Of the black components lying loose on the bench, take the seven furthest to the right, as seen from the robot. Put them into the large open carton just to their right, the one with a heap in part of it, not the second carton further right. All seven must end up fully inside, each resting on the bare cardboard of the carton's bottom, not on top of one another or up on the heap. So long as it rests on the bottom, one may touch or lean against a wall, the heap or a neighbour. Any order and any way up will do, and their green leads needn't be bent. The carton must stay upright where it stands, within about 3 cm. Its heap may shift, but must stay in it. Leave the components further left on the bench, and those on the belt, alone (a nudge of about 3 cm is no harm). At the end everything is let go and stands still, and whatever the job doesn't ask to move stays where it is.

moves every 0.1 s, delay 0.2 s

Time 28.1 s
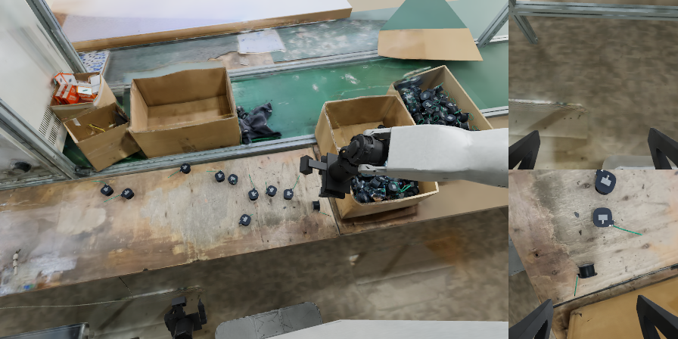C559 R546666336477596512512490599067e651572290 L435764262485572568597500522089e472642161 E488558

R502526492498498498500
R499519496
R498515500e496513496
R499512501e497514495
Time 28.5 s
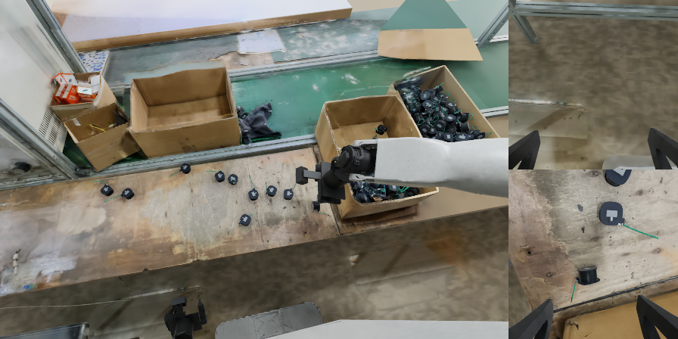C559 R546676335479597511506490599067e648579290 L435764262485572568597500522089e472642161 E488558

R501514494
R502514492498499499500
R500509497
R498507500
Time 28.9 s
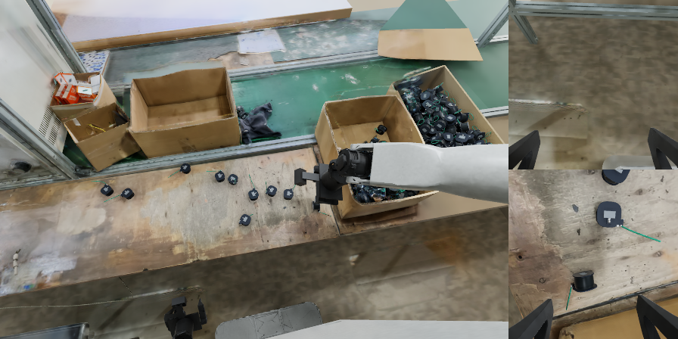C559 R546680336479597512506489599067e647583289 L435764262485572568597500522089e472642161 E488558

R498506501e497508497
R499507499e498509496
R501506496
R501504495
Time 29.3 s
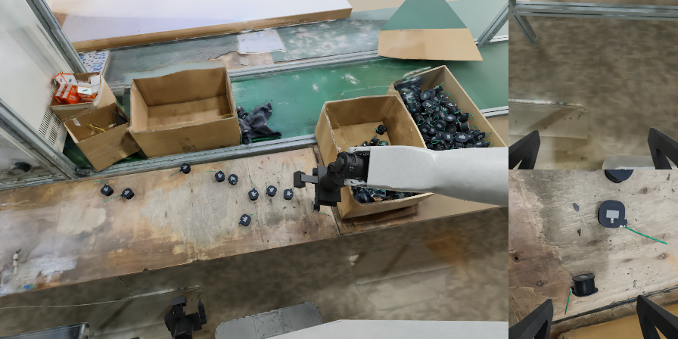C559 R545683337479597513505488599067e646584289 L435764262485572568597500522089e472642161 E488558

hold
hold
hold
R503509497501498499500
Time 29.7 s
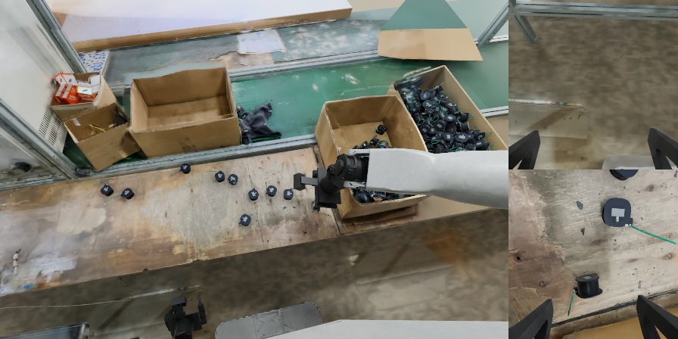C559 R545684336479597512505489599067e646586288 L435764262485572568597500522089e472642161 E488558

R506518495503496499500
R508527495504495499500
R509532496504494498500
R506529501504494498500
R503524504503495498500e494516494
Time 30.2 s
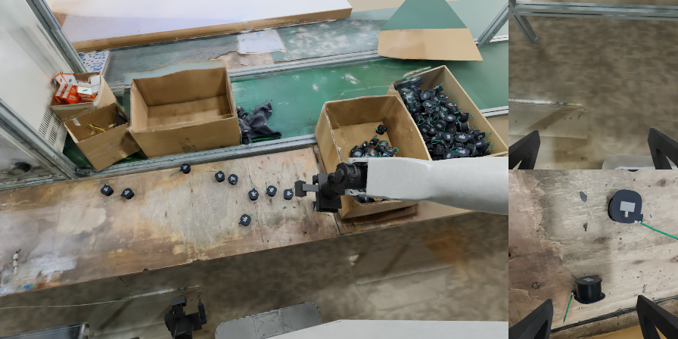C559 R548692335480597515499485599067e646588287 L435764262485572568597500522089e472642161 E488558

R501518504502496499500e495516492
R502518500501498500500
R504517494
R503511496
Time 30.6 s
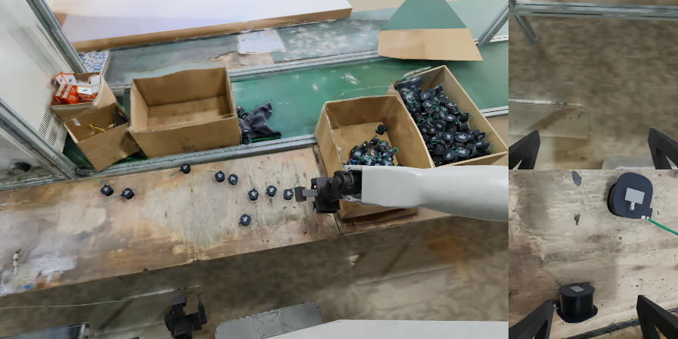C559 R549700338480596520493479597067e644593286 L435764262485572568597500522089e472642161 E488558

R500504500500500500460
R499499502501500500460e500503497
R499498501501499500460
R501500499500500500464
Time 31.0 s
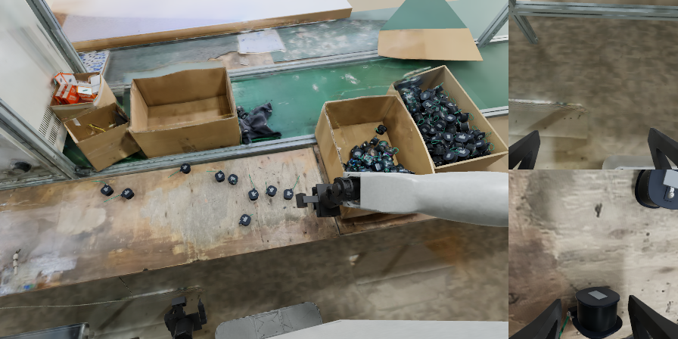C559 R550705336481597518492481598045e643595285 L435764262485572568597500522089e472642161 E488558

R503502496499500499469
R502500498499500499469
R501500499500500500469
R499490496
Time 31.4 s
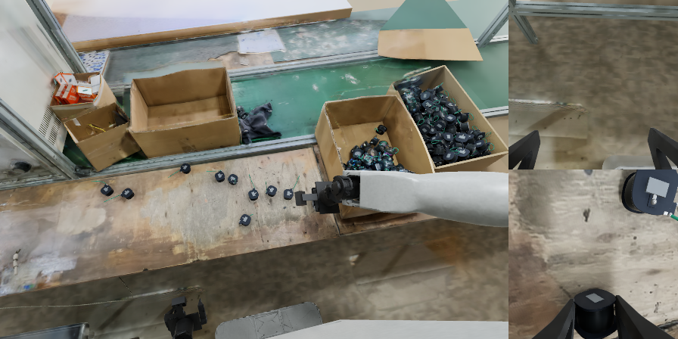C559 R549704338480596520492478597032e643595285 L435764262485572568597500522089e472642161 E488558

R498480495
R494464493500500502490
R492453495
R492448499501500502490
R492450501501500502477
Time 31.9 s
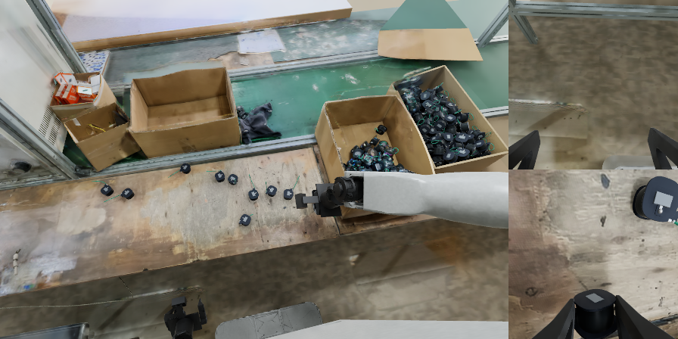C559 R548697333480596517491481598028e646592284 L435764262485572568597500522089e472642161 E488558

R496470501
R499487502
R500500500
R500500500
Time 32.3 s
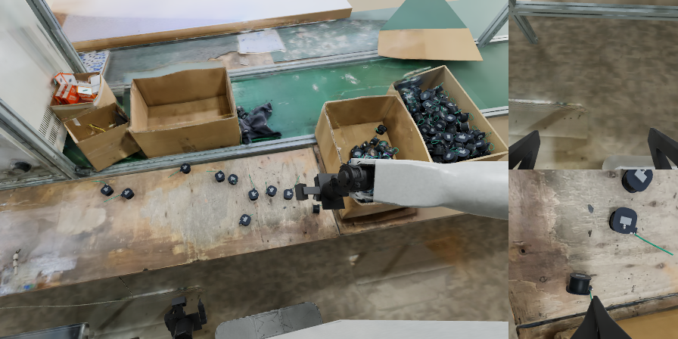C559 R545682333477596518491479597000e649587284 L435764262485572568597500522089e472642161 E488558

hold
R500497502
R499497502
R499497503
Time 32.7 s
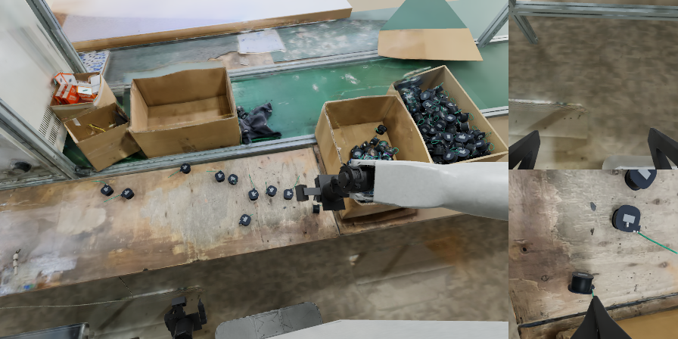C559 R546683332477596518491480598000e650587284 L435764262485572568597500522089e472642161 E488558

R499497502500500500540
R499496502500500500540
R499497502501500500540
R499497501500500500536
R500498500500500500522
R499498501500500500510
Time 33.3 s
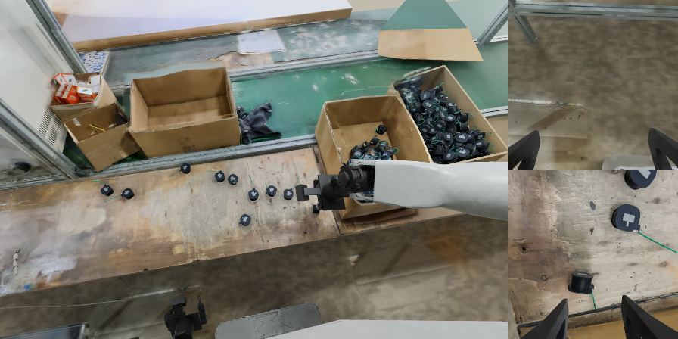C559 R546683332478596518491480598049e649587284 L435764262485572568597500522089e472642161 E488558

hold
R500498501
hold
hold
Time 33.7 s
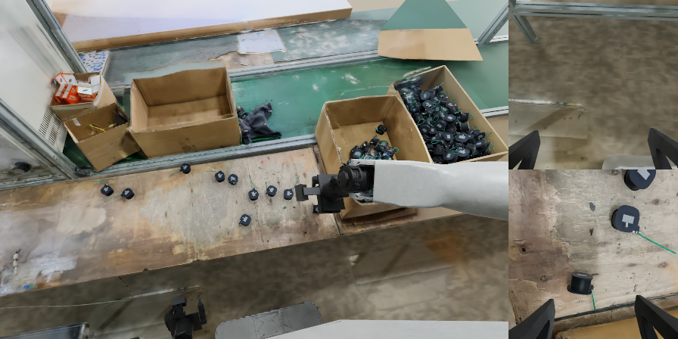C559 R545683332478596518491480598064e649587284 L435764262485572568597500522089e472642161 E488558

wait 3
R502509500
R504519501498500499500
R505529500495500499500
R504535498494500499500
R503533498495500498500
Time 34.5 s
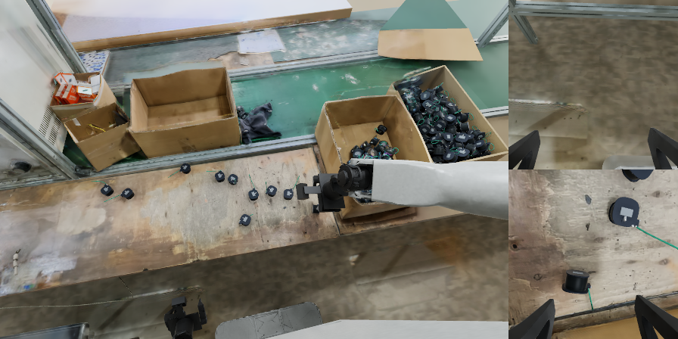C559 R547687334479596517492481598064e648588284 L435764262485572568597500522089e472642161 E488558

R503530499496500498500
R501523499497499500500
R501518499498499500500
R501513498
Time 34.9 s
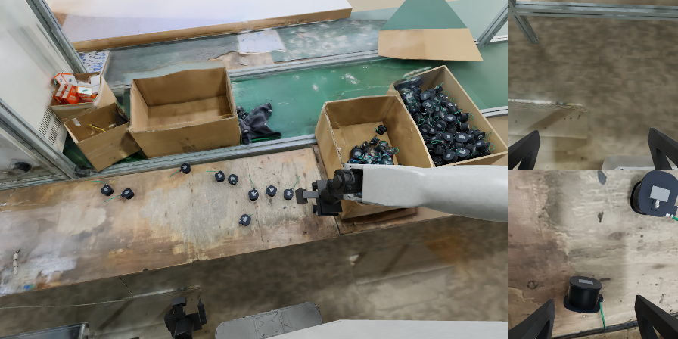C559 R549699334481598511492488599064e644592286 L435764262485572568597500522089e472642161 E488558

R501511499
R499506498500500501460e498507495
R499502497499500500460e499505495
R500502495499499500460
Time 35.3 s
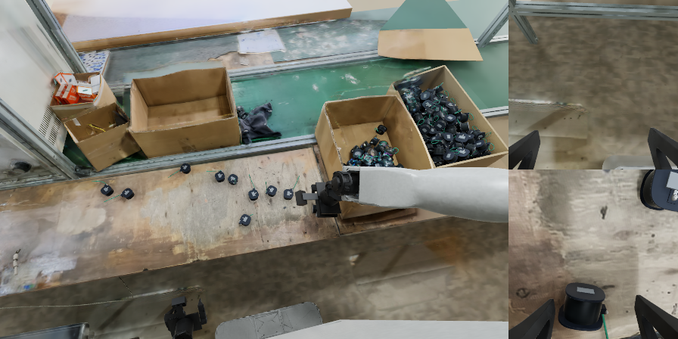C559 R550704335482598509492489599057e642595286 L435764262485572568597500522089e472642161 E488558

R500501496500499500465
R500501497500499500465
R500501498500499500465
R498491497
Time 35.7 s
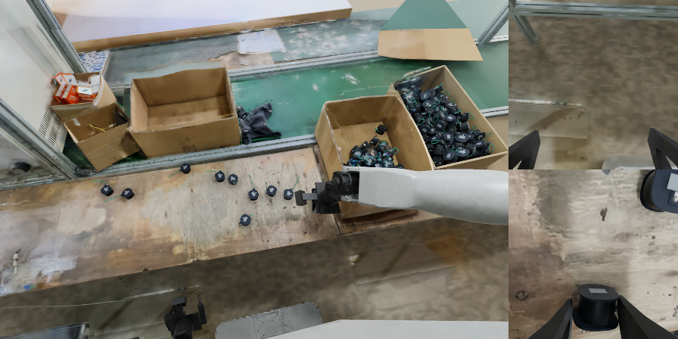C559 R550705335481598509492489599036e642596285 L435764262485572568597500522089e472642161 E488558

R496481496
R493464495500500502490
R493453499
R493448503501501503490
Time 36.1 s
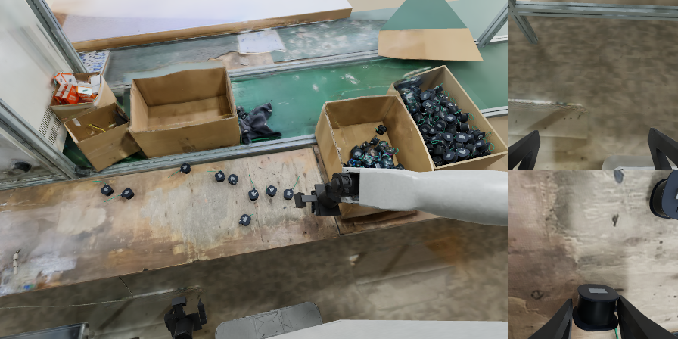C559 R548702331481598507491491599036e643595285 L435764262485572568597500522089e472642161 E488558

R493451503
R496471502
R499488502
R501497502
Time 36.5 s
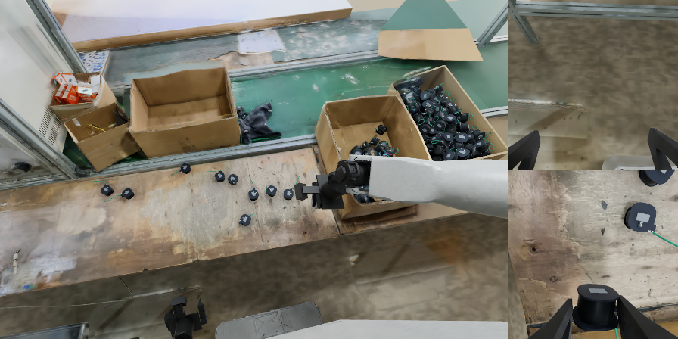C559 R545684331478597508491490599036e648589284 L435764262485572568597500522089e472642161 E488558

R500498501
R500497501
R500498501
hold
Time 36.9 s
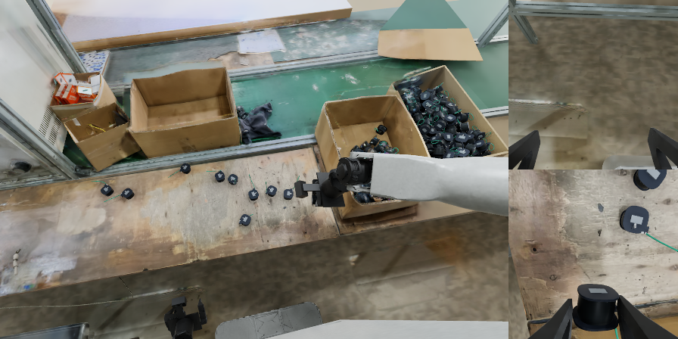C559 R545683331478597508491489599036e648587285 L435764262485572568597500522089e472642161 E488558

R500498500
R500498501
hold
R500486500
R500474501500500501490
R500456503500499504490
R501444506501500506490
R504439508502499507490
R505440507502498508490e520465491
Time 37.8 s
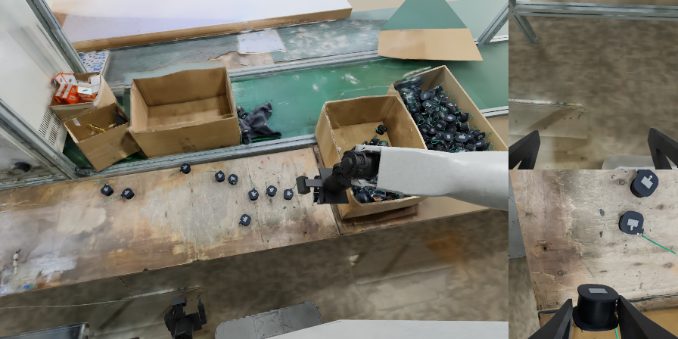C559 R545672331475597507492491599036e651583284 L435764262485572568597500522089e472642161 E488558

R509449512501498508490e518467491
R512452519502498508490
R517464527503499507490
R520478529503499505490
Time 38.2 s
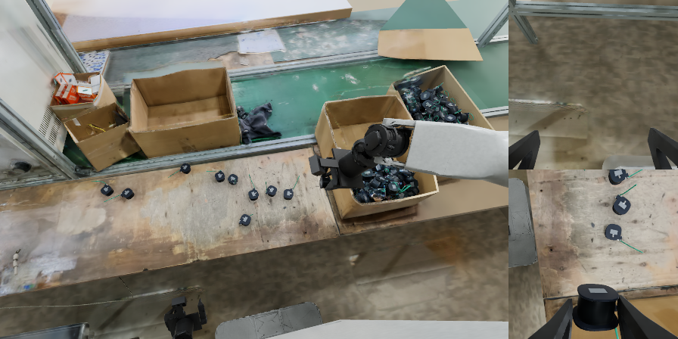C559 R547652333465593505490491599036e658573281 L435764262485572568597500522089e472642161 E488558

R522490528502499504490
R521494529502498503490
R522496529502498502490
R522496532503499501490
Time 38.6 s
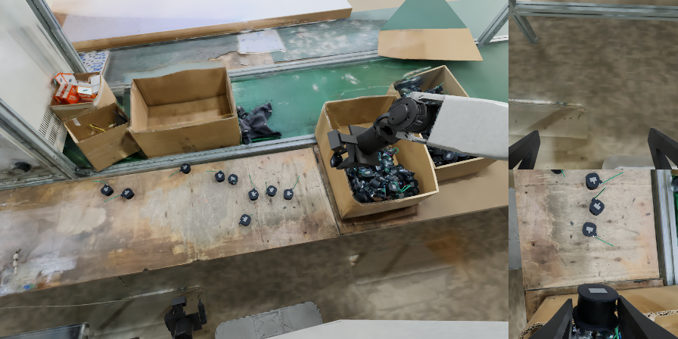C559 R554645344458590507489487599036e662567277 L435764262485572568597500522089e472642161 E488558

R523497532503499500490
R522498531503498499490
R521499531504499497490
R519500531504499497490
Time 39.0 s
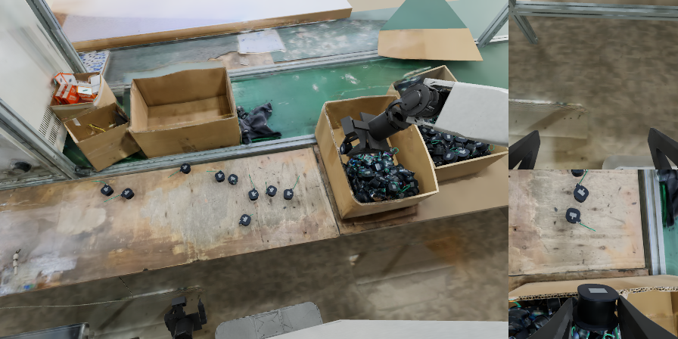C559 R563645355456590508487485598036e662566278 L435764262485572568597500522089e472642161 E488558

R517504529503498496490
R518507529503499494490
R518509528504500493490
R516512526504499493490
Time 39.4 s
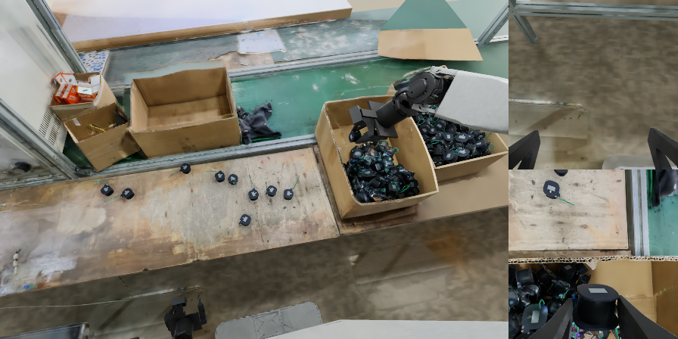C559 R572647367462592512486481597035e660567280 L435764262485572568597500522089e472642161 E488558

R516514526504499493490
R515515526504499493490
R514516525503500493490
R514517525503500493490e488502515
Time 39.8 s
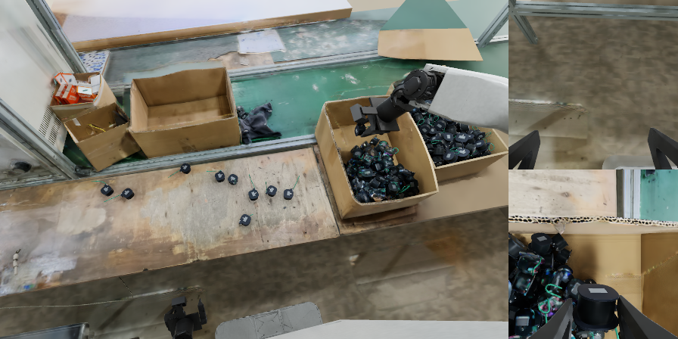C559 R580653377471594517484478596035e656569285 L435764262485572568597500522089e472642161 E488558

R514517525504500493490e487502515
R514514527504499493490
R513513527504499495490
R513516527504500495490
